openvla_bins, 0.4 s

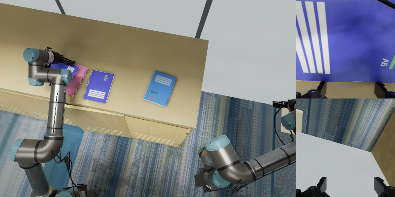R 783 20 1429, -7 -14 99, -99 9 -5, 88. L -499 -244 1513, 31 -8 95, -87 -43 25, 88. Camera 1753, 0 -35 -94

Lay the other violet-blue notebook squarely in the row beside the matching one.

128 128 128 128 128 128 255 120 143 123 128 129 132 255
